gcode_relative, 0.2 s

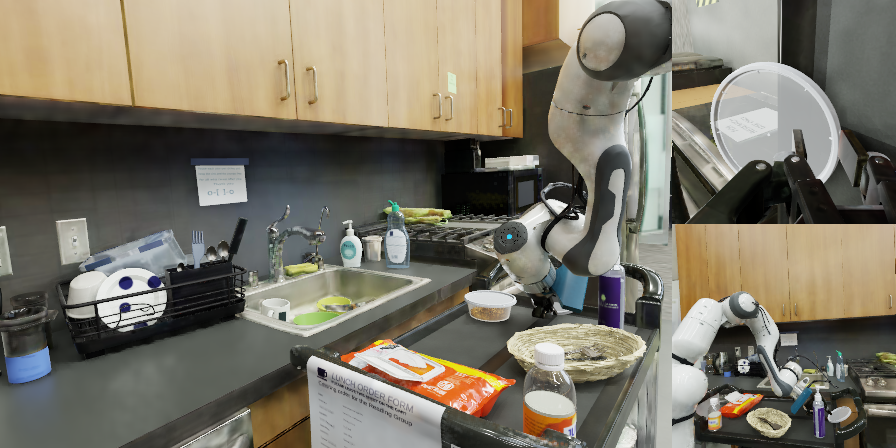R 586 -230 26, 29 -73 -62, -22 58 -78, 30. Camera -110 636 377, 92 -39 -12, -39 -92 -6

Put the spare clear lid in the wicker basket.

G91 G1 X-0.2 Y0.9 Z-0.6 A0.0 B0.0 C0.0 S29.6
